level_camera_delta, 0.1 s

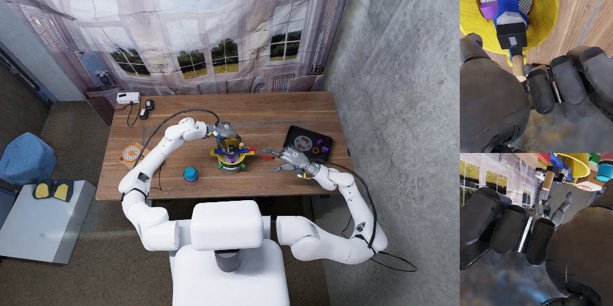R 186 1087 518, -63 71 31, 42 65 -64, 92, tips -66 -117 229, -63 -231 227, -17 -148 130, 6 -146 128, 25 -145 122. L -2 1126 615, 0 100 0, 71 0 70, 72, tips -88 126 220, -90 211 218, -37 148 124, -17 150 123, 3 155 118. Camera 1335, -1 89 46, 100 1 0

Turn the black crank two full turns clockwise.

R500500500500500500502t500499500i500500500m500500500r500500500 L502502467500501500503t500501500i500499500m500500500r500500500
